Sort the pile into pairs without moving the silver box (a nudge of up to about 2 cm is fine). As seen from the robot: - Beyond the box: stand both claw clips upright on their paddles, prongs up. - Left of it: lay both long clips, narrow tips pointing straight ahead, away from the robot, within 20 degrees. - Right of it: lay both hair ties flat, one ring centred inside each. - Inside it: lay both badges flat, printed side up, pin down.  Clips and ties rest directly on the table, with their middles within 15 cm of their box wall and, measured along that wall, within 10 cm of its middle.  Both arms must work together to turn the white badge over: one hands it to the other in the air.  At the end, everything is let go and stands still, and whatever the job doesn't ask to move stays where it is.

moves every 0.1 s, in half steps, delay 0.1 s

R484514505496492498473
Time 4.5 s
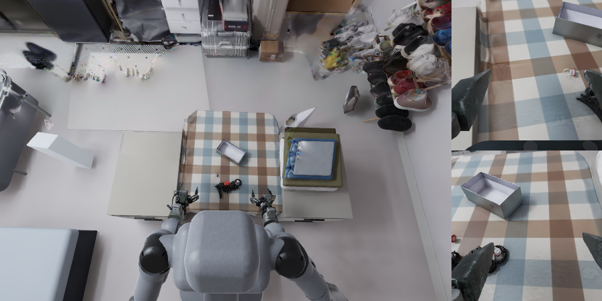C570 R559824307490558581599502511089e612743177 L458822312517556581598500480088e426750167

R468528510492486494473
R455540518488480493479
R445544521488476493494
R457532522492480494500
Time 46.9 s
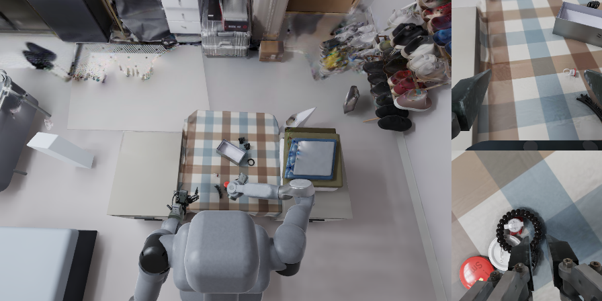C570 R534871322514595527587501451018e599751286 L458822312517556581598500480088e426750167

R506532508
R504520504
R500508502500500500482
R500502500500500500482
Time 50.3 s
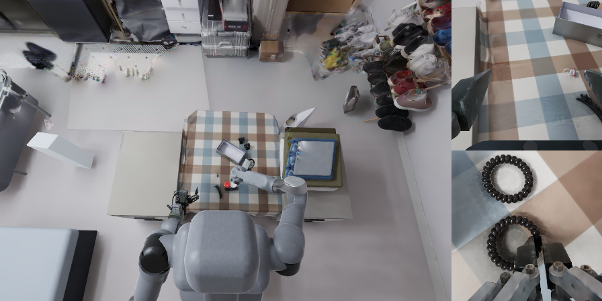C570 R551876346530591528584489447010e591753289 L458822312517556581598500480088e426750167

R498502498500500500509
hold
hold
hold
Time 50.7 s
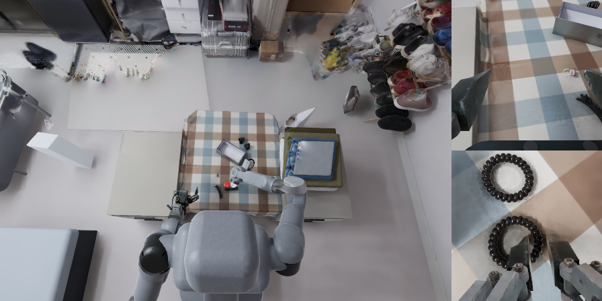C570 R551877346530591528584489447019e591753289 L458822312517556581598500480088e426750167

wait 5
R494478494
R489456489498498504500
R469444478491494513517
R458442468485492519517
R446452463489492517513
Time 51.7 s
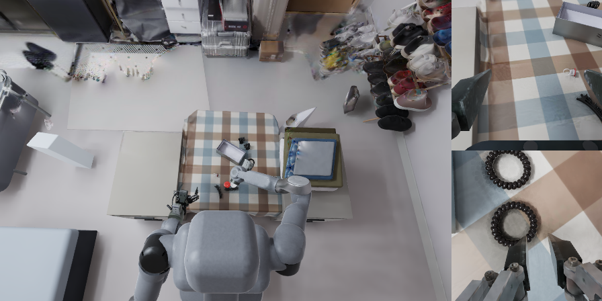C570 R547870341525594524586490449027e596750289 L458822312517556581598500480088e426750167

R446466463493494512500
R448478461495494510500
R458486468495494510500
R466492470492496508500
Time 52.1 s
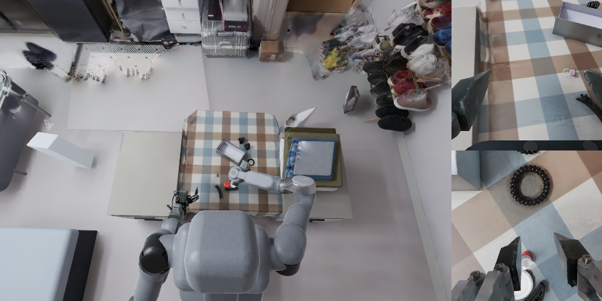C570 R537864334516597520589495454035e599748288 L458822312517556581598500480088e426750167

R473496475494496508500
R477496481496496506500
R481496483496498506500
R483496487496498504500
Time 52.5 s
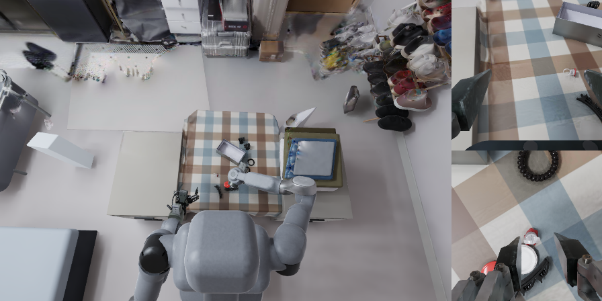C570 R532863329511598516590498456035e600748288 L458822312517556581598500480088e426750167

R490504493496498504500
R494510496496498506500
R498514500496498506500
R502514500496498504500
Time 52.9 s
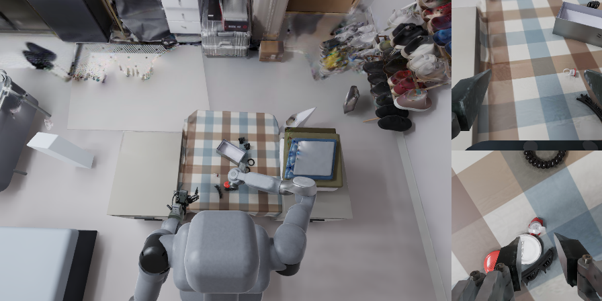C570 R530864328507599514591500458035e600748287 L458822312517556581598500480088e426750167

R502510502
R502504502
hold
hold
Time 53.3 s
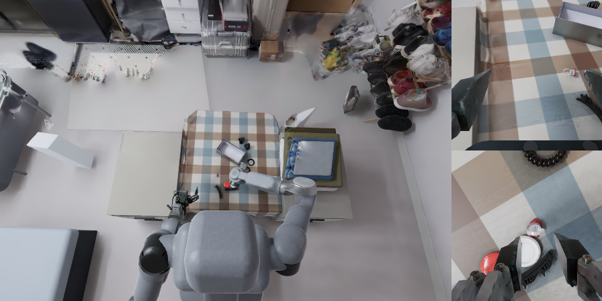C570 R530866328505599513591500458035e600749287 L458822312517556581598500480088e426750167

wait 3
R500502500498508500500
R500506500498514500500
R500514502500518500500
R500518500500520500500
R502528500500514500500
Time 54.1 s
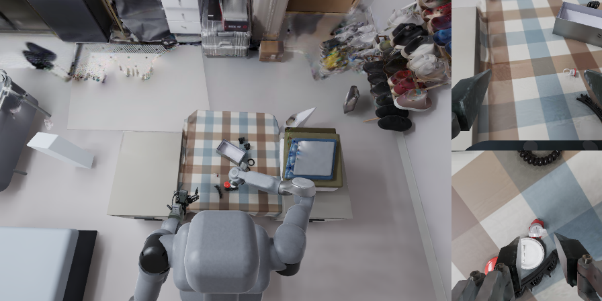C570 R530868328506599512586501449035e599750286 L458822312517556581598500480088e426750167

R502536502
R504530502
R504518500
R502508500500498498473
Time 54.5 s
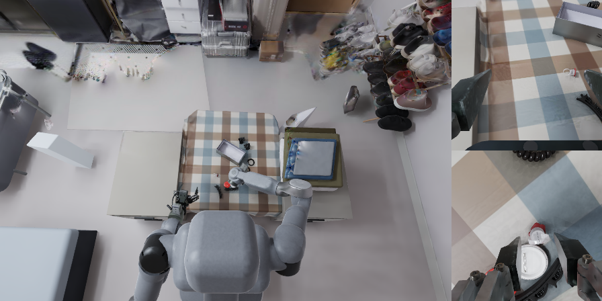C570 R530873328506599511584501446035e596753285 L458822312517556581598500480088e426750167

R502504500500498500473
R500500500500500500480
R502500500500500500490
R502480500500500498490
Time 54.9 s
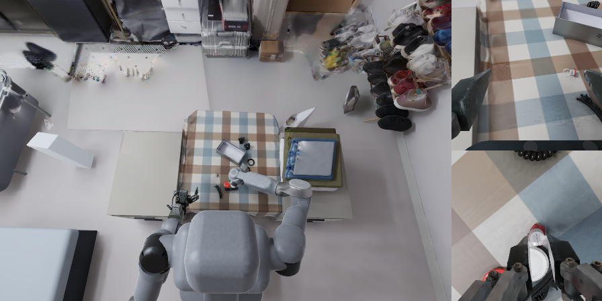C570 R530874329506599511584501446020e596753285 L458822312517556581598500480088e426750167

R502458500500500498490
R498440504e524486497
R498436508e526486495
R496460504
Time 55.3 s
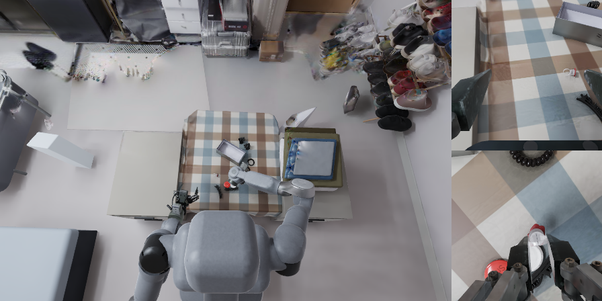C570 R531866328508599511584500446020e599751285 L458822312517556581598500480088e426750167

R498484502
R502496502
R502498502
R502498502
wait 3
R517498527500496500490
R535500550500494500490
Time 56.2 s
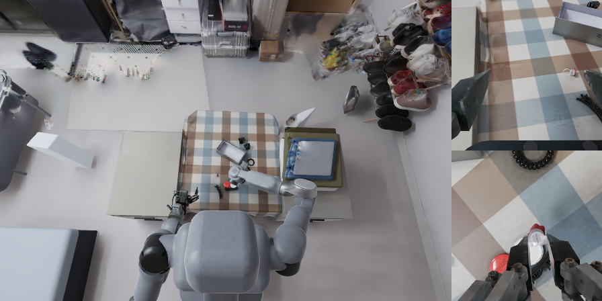C570 R530863328507599511585500447020e600750285 L458822312517556581598500480088e426750167

R534500546
R534500546502498500490
R535502550500492502490
R550502567502494500490
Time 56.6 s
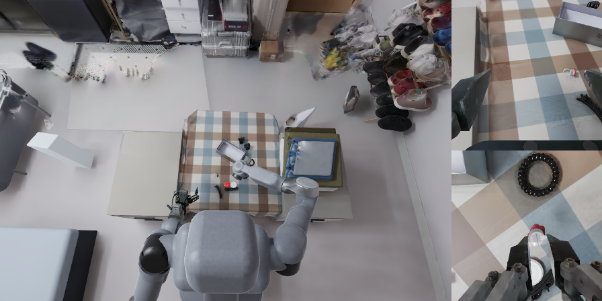C570 R536863337505599511587501451020e601748286 L458822312517556581598500480088e426750167

R537500550
R535502548500496498490
R537504554500494500490
R546502568502494500490e492500506
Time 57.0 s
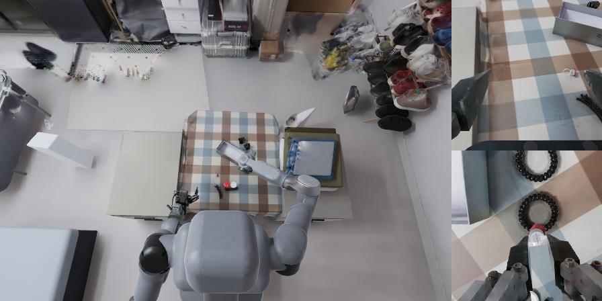C570 R544863347505599512589501455020e602746288 L458822312517556581598500480088e426750167

R534500546e494504500
R528510541500496500490
R526522539498492500490
R532520542500494498490
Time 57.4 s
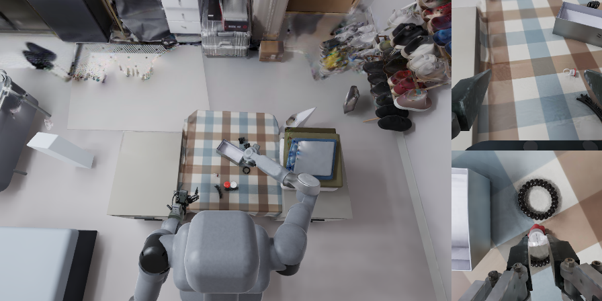C570 R550864357504599512591501459020e601745289 L458822312517556581598500480088e426750167

R528514539500496498490
R517510523
R509516512
R502522502500498500490
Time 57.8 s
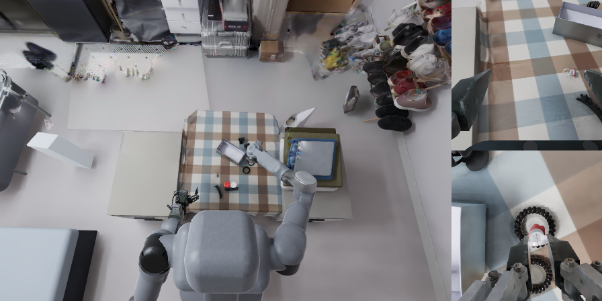C570 R555867363505599512592500461020e598745291 L458822312517556581598500480088e426750167

R498524498
R500522494
R500520494
R500520494
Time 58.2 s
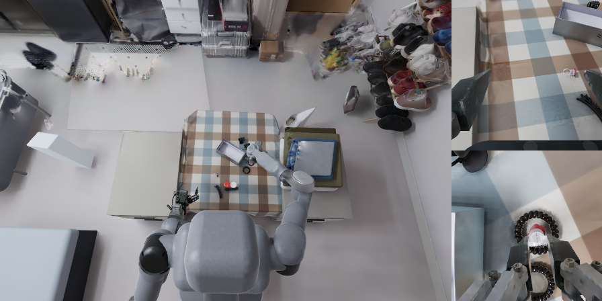C570 R555870364505599513592501462020e595746292 L458822312517556581598500480088e426750167

R500520496
R498518496
R500512496500498500514
R500506494500498500513
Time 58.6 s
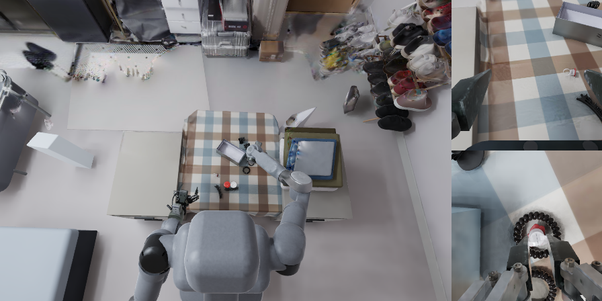C570 R555873364505599513592501462020e594747292 L458822312517556581598500480088e426750167

R500504494500500500511
R500504496
R500504496
R500504496
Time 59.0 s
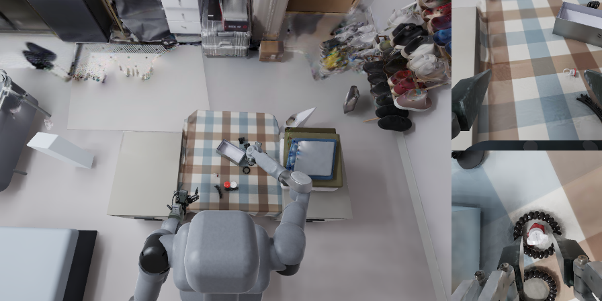C570 R555873363504599513593501462031e594747291 L458822312517556581598500480088e426750167

R500504496
R500504496
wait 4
R498472496500496500500
R498444494500492500500
R496430498504478502500
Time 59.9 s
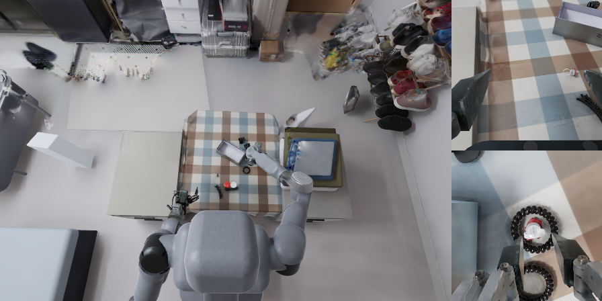C570 R555871362505599512593500464031e596746291 L458822312517556581598500480088e426750167

R492432502506466502500
R482450495506460502500
R470462492506458502500
R451474481504458500500
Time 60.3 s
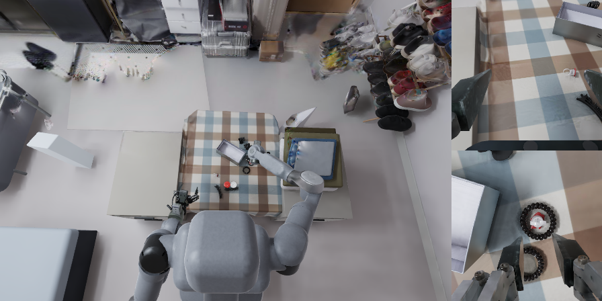C570 R552860361501599516599502487031e604740290 L458822312517556581598500480088e426750167

R439482475506460500500
R426490472506462502500
R424496468504462502500e485478525
R447496479502474502500e484472529
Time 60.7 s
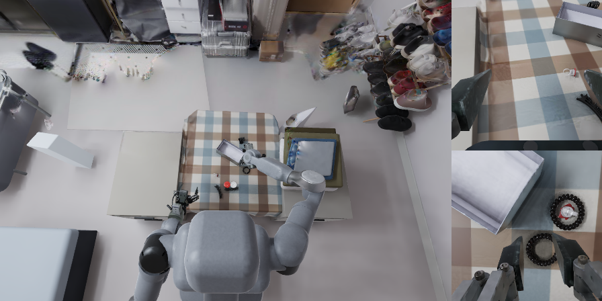C570 R541858356495598520599502514031e605737292 L458822312517556581598500480088e426750167

R453496484504472500500
R447498483506464498500
R428502472504458500500
R428502472504460502500e468478532
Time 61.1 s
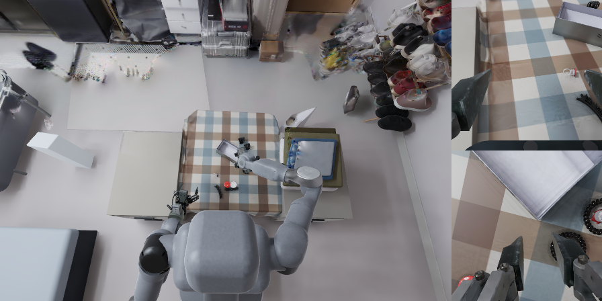C570 R530858352491597521593501537031e601734296 L458822312517556581598500480088e426750167

R437504475504460504500e468470534
R443504479504458504500
R445506481504460502500
R443508479504460502500
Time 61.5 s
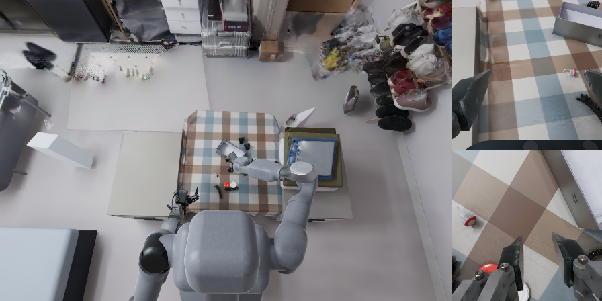C570 R517860347482596520579502562031e595730301 L458822312517556581598500480088e426750167

R439510477502462504500e452478531
R441512479502466504500e448478531
R459506490504474500500
R465508490504476500500
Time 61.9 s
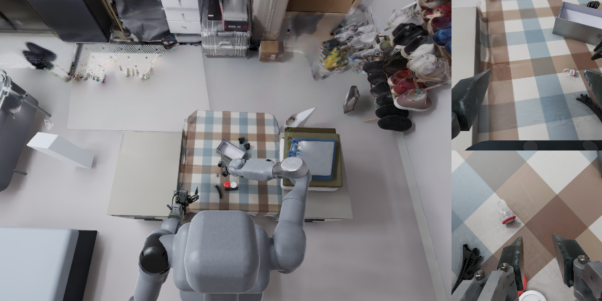C570 R505862341475596516560503580031e587728306 L458822312517556581598500480088e426750167

R465510490502476502500
R467510490502478502500
R480506499502486502500
R486506499502482502500
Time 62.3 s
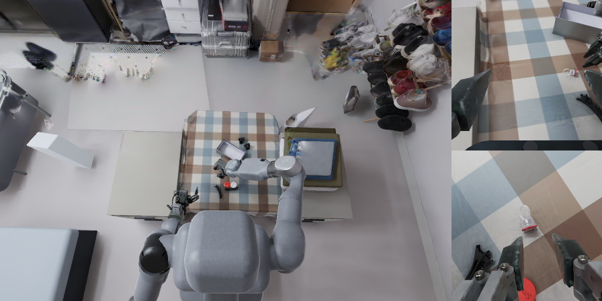C570 R498864339471595513547502588031e581728308 L458822312517556581598500480088e426750167

R488508501504478502500e476490509
R490508501502480502500
R492506502502484500500
R496508508502488500500
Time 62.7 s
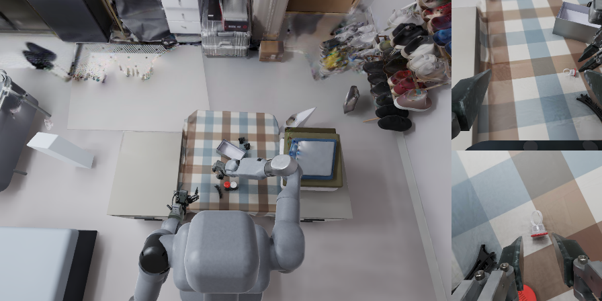C570 R496866338468594510535502594031e577727309 L458822312517556581598500480088e426750167

R496510506502488502500
R500514506502488500500
R502510502502492500500e504516494
R498504500e510514493
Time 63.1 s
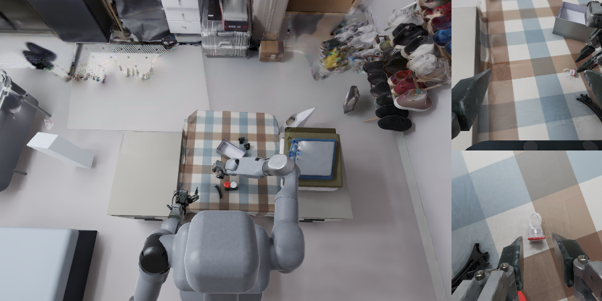C570 R495868339467594508526500597031e575727310 L458822312517556581598500480088e426750167

hold
hold
hold
hold
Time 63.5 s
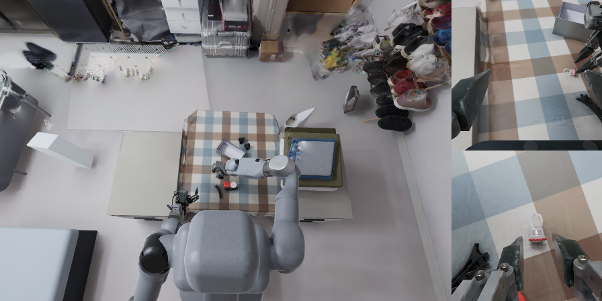C570 R495868338467594508526500597031e576729309 L458822312517556581598500480088e426750167

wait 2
R496514502500504500500
R492526502500508500500
R488534501500506500500
R486534501
R488524503e491532486
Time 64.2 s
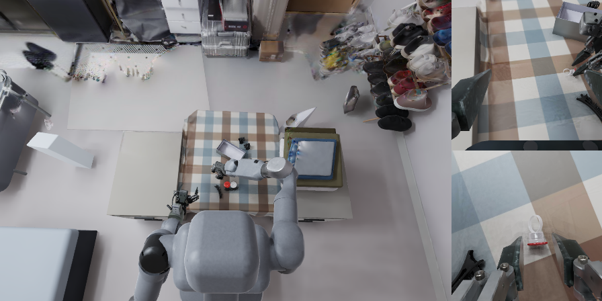C570 R494873339467594509529501596031e574733308 L458822312517556581598500480088e426750167

R492516502e499526488
R494506500498502500475
R500502500500500500475
R496498500500500500481
